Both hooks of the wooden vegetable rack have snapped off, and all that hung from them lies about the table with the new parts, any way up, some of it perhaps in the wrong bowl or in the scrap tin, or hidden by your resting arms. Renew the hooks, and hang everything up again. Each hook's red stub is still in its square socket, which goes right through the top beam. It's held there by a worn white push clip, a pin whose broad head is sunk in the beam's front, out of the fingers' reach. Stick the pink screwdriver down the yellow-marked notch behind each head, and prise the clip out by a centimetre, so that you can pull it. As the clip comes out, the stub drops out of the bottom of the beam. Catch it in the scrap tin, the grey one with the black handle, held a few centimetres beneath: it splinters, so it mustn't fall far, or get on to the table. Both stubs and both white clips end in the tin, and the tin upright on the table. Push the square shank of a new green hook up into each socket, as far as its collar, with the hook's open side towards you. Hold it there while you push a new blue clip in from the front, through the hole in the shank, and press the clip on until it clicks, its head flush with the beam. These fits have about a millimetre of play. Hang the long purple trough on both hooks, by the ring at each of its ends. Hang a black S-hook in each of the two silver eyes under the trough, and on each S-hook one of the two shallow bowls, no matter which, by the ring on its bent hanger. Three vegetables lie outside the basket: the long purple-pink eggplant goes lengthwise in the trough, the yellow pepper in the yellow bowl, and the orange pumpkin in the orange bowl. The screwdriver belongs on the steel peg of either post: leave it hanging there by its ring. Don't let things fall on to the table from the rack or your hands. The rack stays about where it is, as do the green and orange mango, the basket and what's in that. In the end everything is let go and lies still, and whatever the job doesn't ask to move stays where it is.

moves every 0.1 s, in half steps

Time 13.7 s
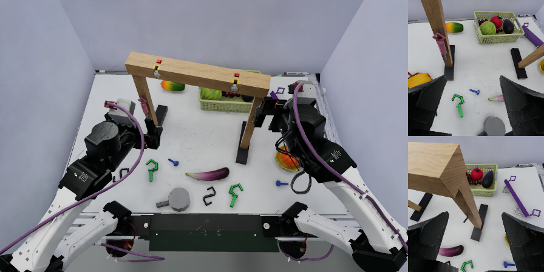C560 R554649364491523597599515505092 L459661355533526590594483470092

L497504524514500500460
L495506546528502501460
L484520563537500502460
L481512568544500502482
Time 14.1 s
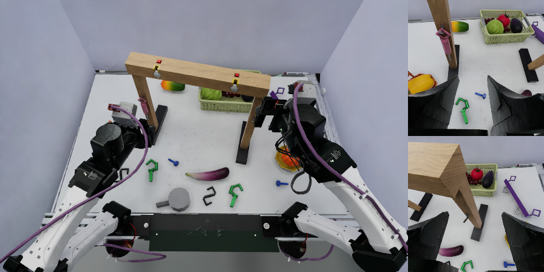C560 R554649364491523597599515505092 L456670361530525592595487473044

L488490556543502499487
L488486554545504500500
L483486553546502503500
L484490544538502503500
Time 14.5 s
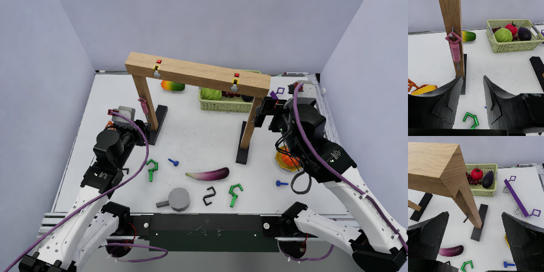C560 R554649364491523597599515505092 L452677369527513595596491474036

L482502543535500505500
L481500542536502506500
L482492533533502504500
L480494528528500504500
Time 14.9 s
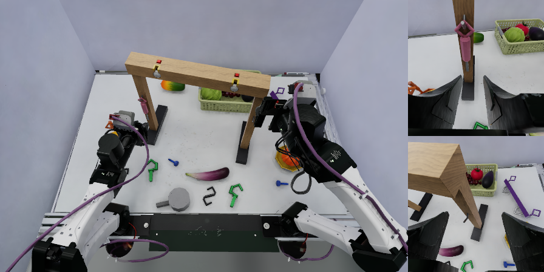C560 R554649364491523597599515505092 L447686374524508597597496476036

L486484522528502504500
L486486519526500504500
L488488516521500504500
L497486520517502503500
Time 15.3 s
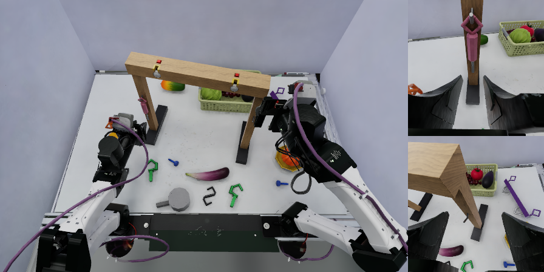C560 R554649364491523597599515505092 L445689377523503597597498477036

L502480520515502502500
L503478521511502502500
L504482519508502503500
L504480519508502503500
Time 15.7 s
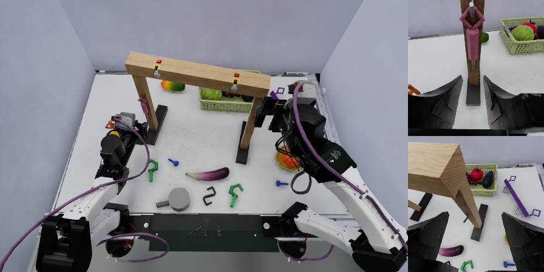C560 R554649364491523597599515505092 L445692379523505597597498477036

L503472521509500501500
L505468522511500502500
L504460519512500500500
L501452517514500500500
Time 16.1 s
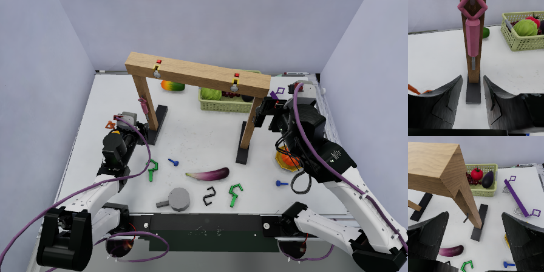C560 R554649364491523597599515505092 L445695380523509597597498477036

L500448514517500499500
L500448514516500501500
L501450513516500501500
L501452513514500500500
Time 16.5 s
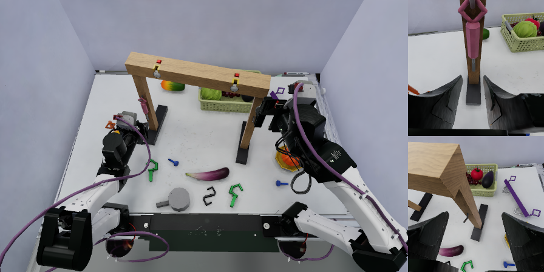C560 R554649364491523597599515505092 L445695380523508597597498477036

L501454513514500500500
L501452513514500500500
L501452513514500500500
L501452513514500500500
L501452513514500500500
L501452513514500500500
L500458512513500501500
L499474506509500501500
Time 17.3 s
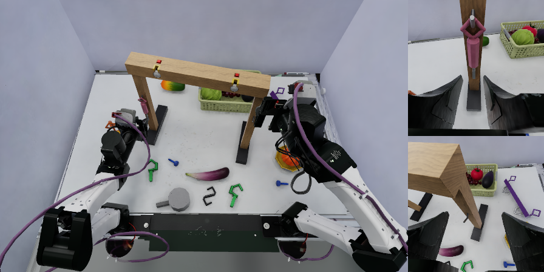C560 R554649364491523597599515505092 L445689382523503597597499477036

L499490502
hold
hold
L504494512503500502500
L507488523506500501500
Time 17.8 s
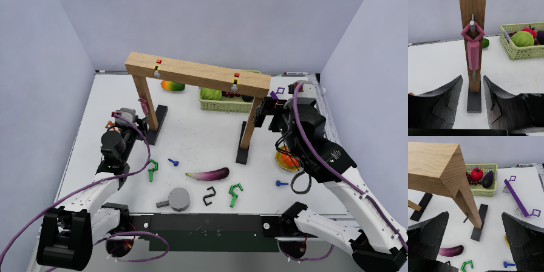C560 R554649364491523597599515505092 L446689383523502597597499477036

L507484530506500501500
L505482522507500500500
L507486516507500500500
L505488515504500500500
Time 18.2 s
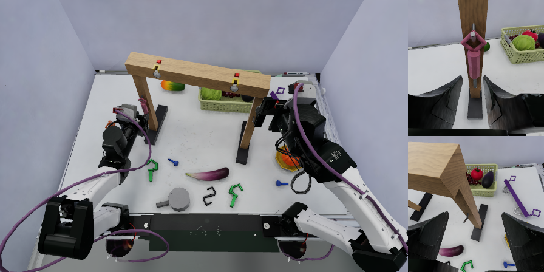C560 R554649364491523597599515505092 L446688386523500597597500477036

L506496513
L506496513
L506496513
L508500517
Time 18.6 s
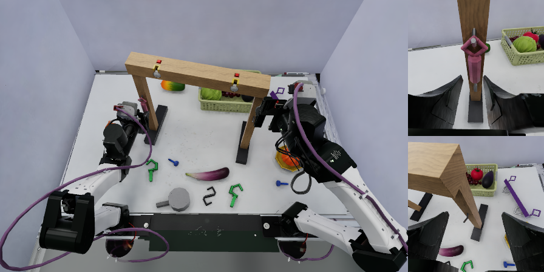C560 R554649364491523597599515505092 L446687389523500597597500477036

L508500517
L507500511
L506498506
L506496501
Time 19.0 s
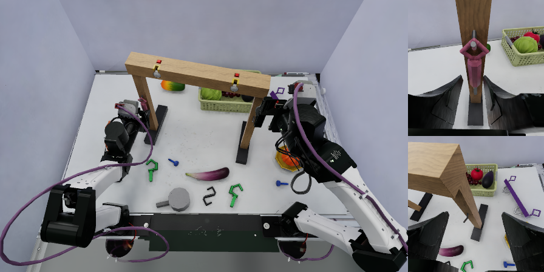C560 R554649364491523597599515505092 L447688390523500597597500477036

L506496501
L504498500
L504500500
L504500500
L504500500
L504500500
L504500500
L504500500
hold
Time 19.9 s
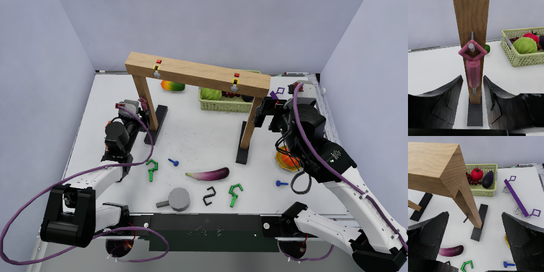C560 R554649364491523597599515505092 L447687390523500597597500477036

hold
hold
L500502500500500500464
L500500500500502500464
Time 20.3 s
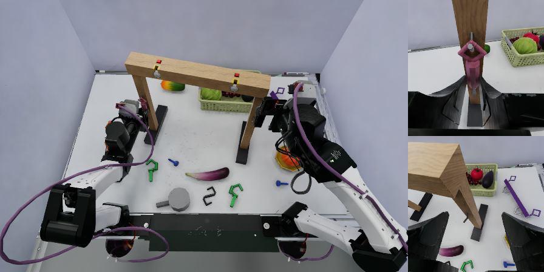C560 R554649364491523597599515505092 L447687391524500597597501476020

L500500500500502500478
L498502499498500499484
L497502501498500499484
L497502501498500499484
L498498496
L495494492496500500490
L496488488
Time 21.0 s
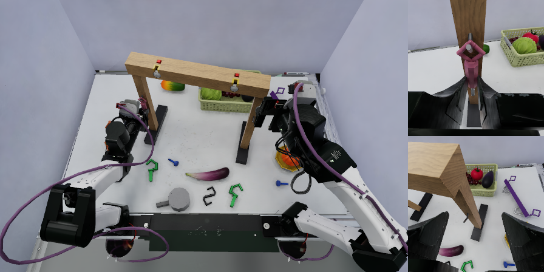C560 R554649364491523597599515505092 L448687390524500597597501476017

L495482482
L494476480500500500490
L492474479
L493486484
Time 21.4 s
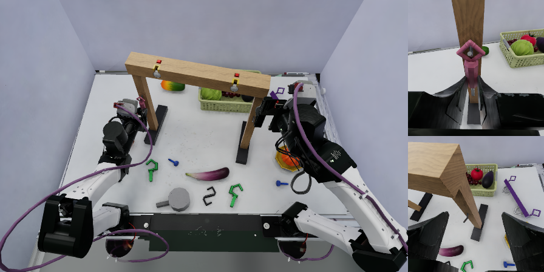C560 R554649364491523597599515505092 L447683388524499597597501476017

L495492490
L494496494
L495498497
L495498497
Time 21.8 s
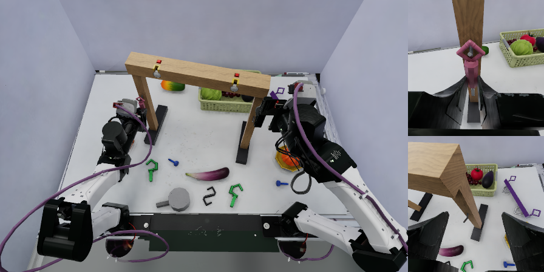C560 R554649364491523597599515505092 L447683388524500597597501476017

L495498497
L495498497
L495498497
L495498497
L495496497
L495498497
L495498497
L495496497
L495496497
L495498497
L495498497
L495496497
L495496497
L495496497
L495498497
L495496497
L495506478497500501490
L494514461493502500490
L492506445490504501490
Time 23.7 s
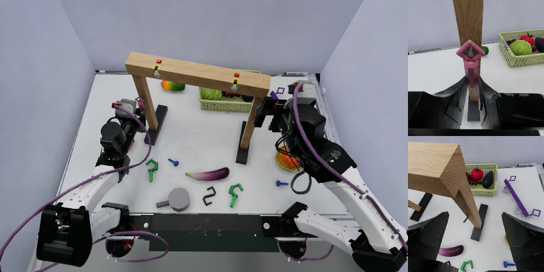C560 R554649364491523597599515505092 L447680385524499597597501476017

L490508437487506501490
L497482448483508501490
L499456464478508501490
L511420483478506501490
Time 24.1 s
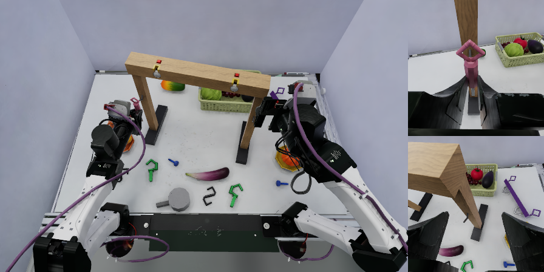C560 R554649364491523597599515505092 L446670379526499597597501474017

L517392492484502499490
L527394491487498499490
L533406492487494499490
L534416495486492500490
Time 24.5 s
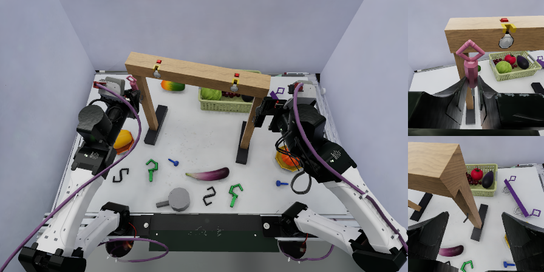C560 R554649364491523597599515505092 L452643377528493596596501472017

L526418500486488500490
L521412497487488501490
L520404494492488502490
L524402499493488503490
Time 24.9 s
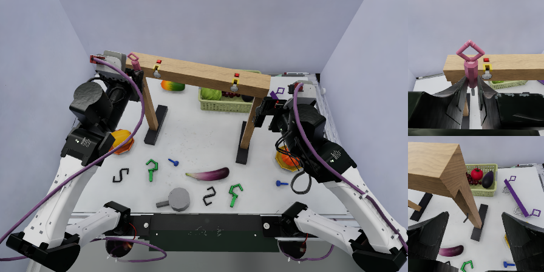C560 R554649364491523597599515505092 L458621376526491596596499474017

L527402505493488503490
L537426531494490501490
L546448555496494502490
L533502553492494505490
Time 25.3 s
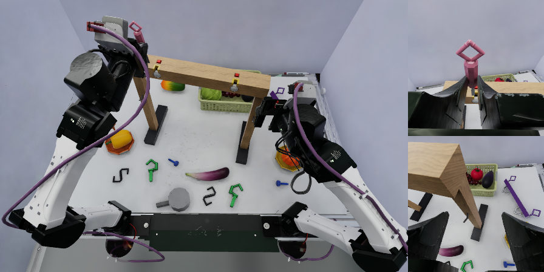C560 R554649364491523597599515505092 L465603380524486596597498476017

L521532539489496507490
L510546518490498505490
L502532501
L503536502
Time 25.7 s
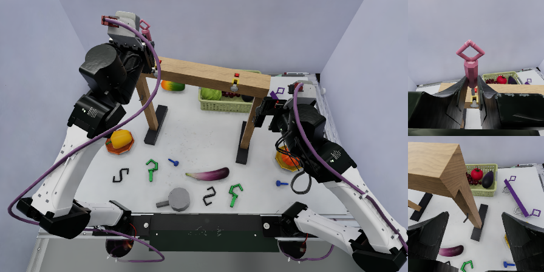C560 R554649364491523597599515505092 L467607384522491597597499478017

L505532503
L503522502
L503514499
L501508498
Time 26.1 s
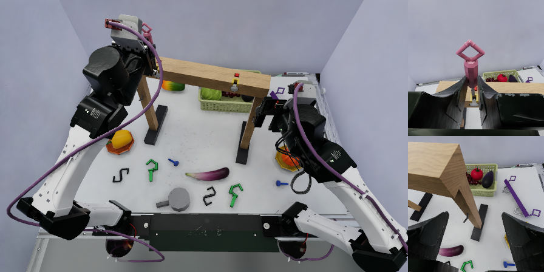C560 R554649364491523597599515505092 L467609385522492597597500478018

L501510498
L501512498
L501512498
L501512498
L501512498
L501512498
L501512498
L501512498
L501512498
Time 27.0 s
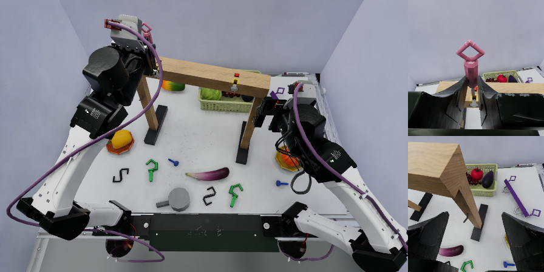C560 R554649364491523597599515505092 L467609384522491597597500478018

L501512498
L501508498
hold
hold
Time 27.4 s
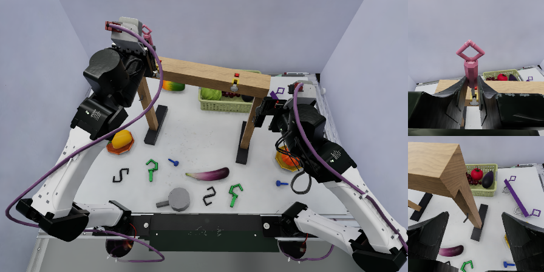C560 R554649364491523597599515505092 L467610384522492597597500478018

hold
L503504499499502502490
L503506499
L503506499
L503506499
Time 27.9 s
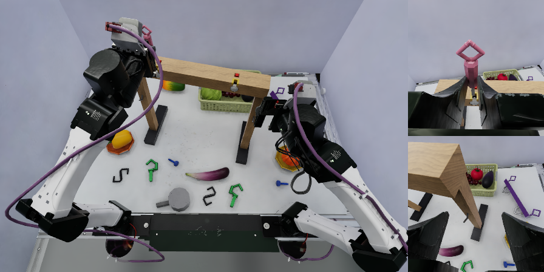C560 R554649364491523597599515505092 L467610384522492597597500478018

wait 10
L502506501
L502510501503500499490
L502516501
L502516501
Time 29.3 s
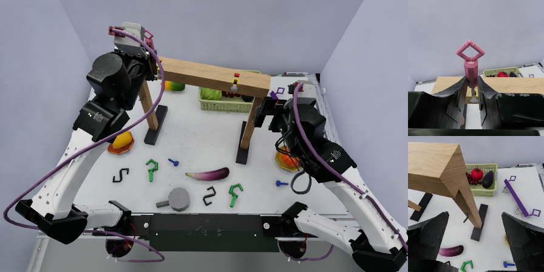C560 R554649364491523597599515505092 L467614384523493597597501477018

L503510507
L503504511
L503498511
L501502510
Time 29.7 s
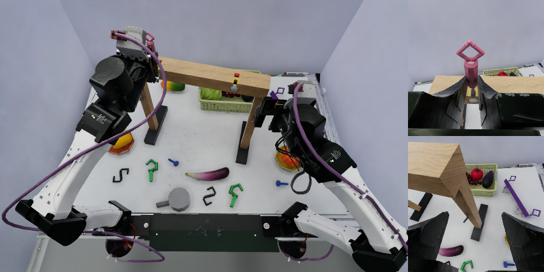C560 R554649364491523597599515505092 L468615385523492597597500477018

L499508509500500500490
L499516506
L497514505
L495510504
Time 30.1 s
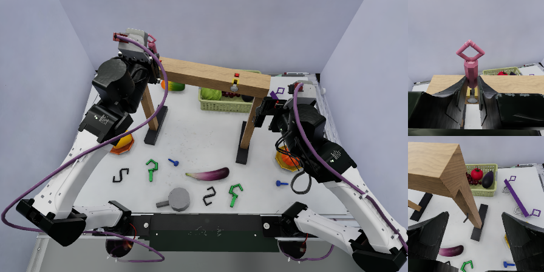C560 R554649364491523597599515505092 L468617385523492597597501477018

L495504504
L495504504
L496504502
L496504502
L495502504
L495502504
L495504504
L496502502
L495502504
L495502504
L495504504
L495504504
L500504507493500500507
L503506511487500501500
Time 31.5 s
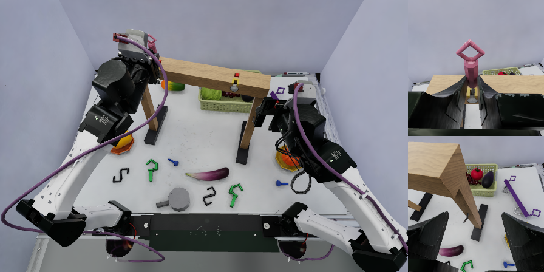C560 R554649364491523597599515505092 L468617385523492597597501477018

L504504517485500502500
L502506520482500503500
L502506520483500501500
L503508518481500500500
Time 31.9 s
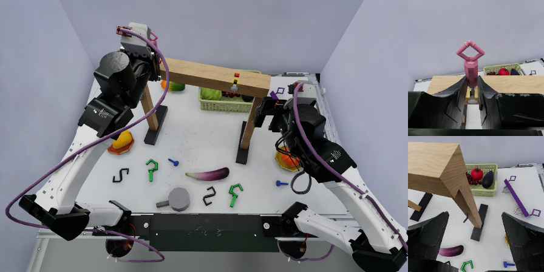C560 R554649364491523597599515505092 L469617387523498597597502477018

L504510517481502500500
L503510518482502498500
L503512518482500498500
L503512521482500498500
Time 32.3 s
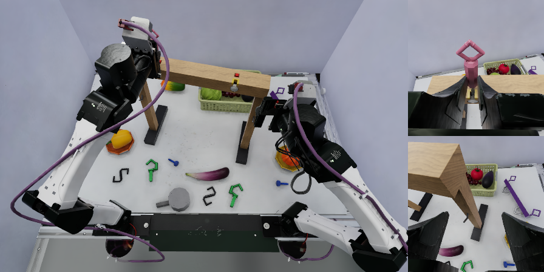C560 R554649364491523597599515505092 L469617388524505597597503476018

L504514524482500498500
L504516524482500498500
L504518524482498498500
L505520527480498497500
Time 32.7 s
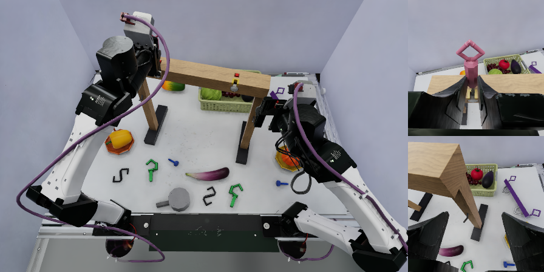C560 R554649364491523597599515505092 L469617389524511597597503476018

L505522527480498497500
L505524527480498497500
L503528525480498497500
L505530527480498497500
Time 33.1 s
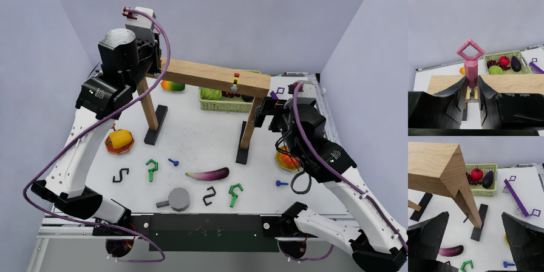C560 R554649364491523597599515505092 L470617390523516596597503476018

L504528528480498497500
L504526531482498498500
L505526529485498498500
L505526527488498497500
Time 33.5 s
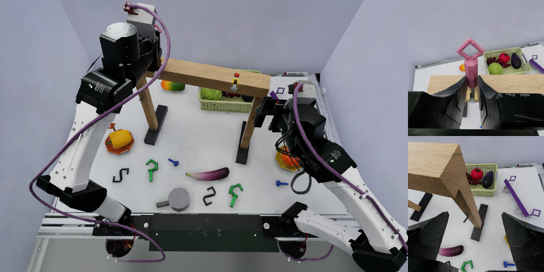C560 R554649364491523597599515505092 L470618391523521595597502476018

L502526523492498497500
L501526522492498497500
L501526522492498497500
L502526520492498497500
L502526520492498497500
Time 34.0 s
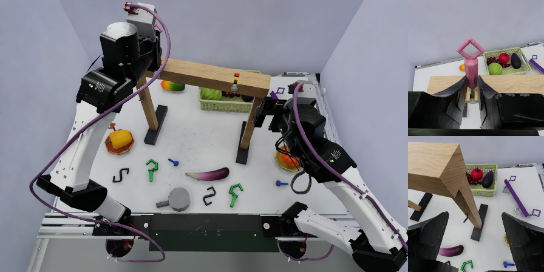C560 R554649364491523597599515505092 L470618391524521595597502476018

L502526520492498497500
L502526520492498497500
L502526520492498497500
L502526520492498497500
L502524520494498499500
L503524518493498500500
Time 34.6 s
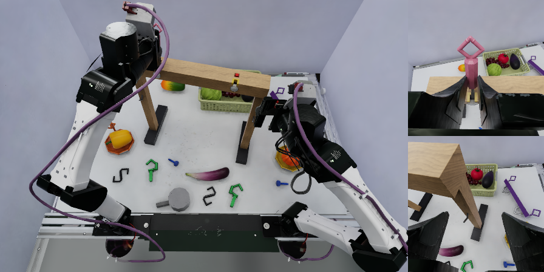C560 R554649364491523597599515505092 L470618392524520595597500475018

L502522515494498501500
L501522513493498503500
L503522511493498503500
L501522510493498503500
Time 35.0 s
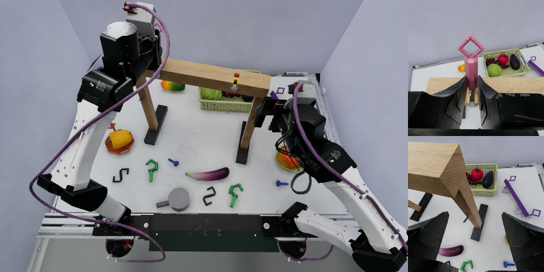C560 R554649364491523597599515505092 L470618393524520595597500476018

L501522510493498503500
L501522510493498503500
L501522510493498503500
L501520510493498503500
L501520510493498503500
L500520507493498503500
L500516504493498503500
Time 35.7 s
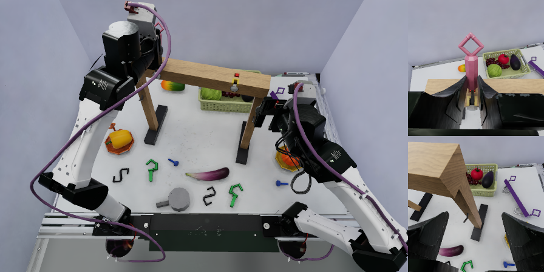C560 R554649364491523597599515505092 L470619394524521595597500476018

L500514500494498501500
L498514499494498501500
L498514499494498501500
L498514499494498501500
L498514499493498503500
L498514499493498503500
L498514499493498503500
L498512499495500504500
L498512499495500504500
L499512497
L501508503499500502500
L503504507503500499500
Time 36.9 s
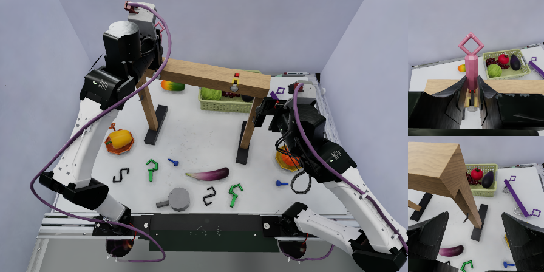C560 R554649364491523597599515505092 L470619394523521595597500476018

L504510509500500500500
L503514511
L502508504
L502508504
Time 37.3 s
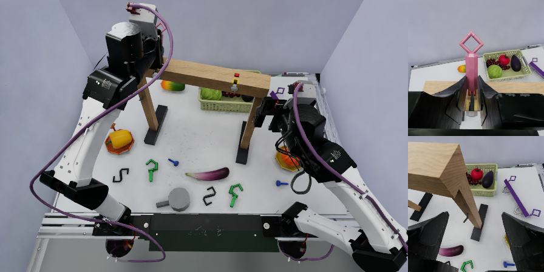C560 R554649364491523597599515505092 L470621396523520595597499477018

L502504501
hold
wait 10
L502492501504500500490
L501484503508500498490
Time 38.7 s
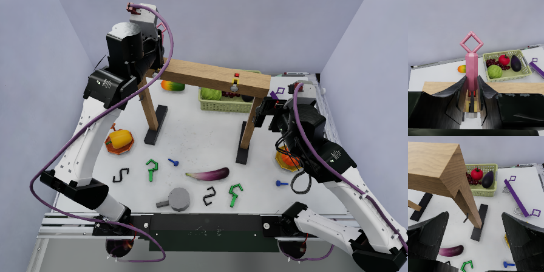C560 R554649364491523597599515505092 L471621396523520595597499477018

L500480504511498497490
L497474505514498497490
L496470507517496496490
L497466508518498497490
